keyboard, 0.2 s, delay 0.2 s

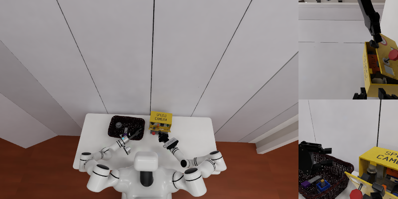R 98 1283 461, -50 38 78, 84 1 54, 0. L -45 1251 494, 80 0 61, 0 100 -1, 29. Camera 1435, 1 85 52, 100 -1 0

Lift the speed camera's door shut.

R> d3 r6 w17 L> x1
